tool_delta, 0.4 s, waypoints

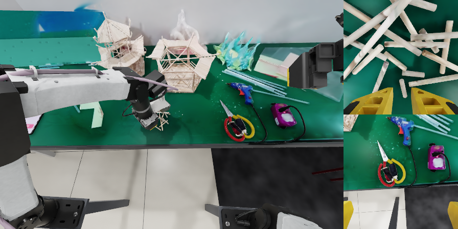R 288 212 197, 4 89 45, 100 -2 -5, 94. L -109 513 261, 1 100 2, 65 1 -76, 17. Camera 528, -3 86 50, 100 3 0

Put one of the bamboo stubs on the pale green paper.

R500500500 L490502509499497499499
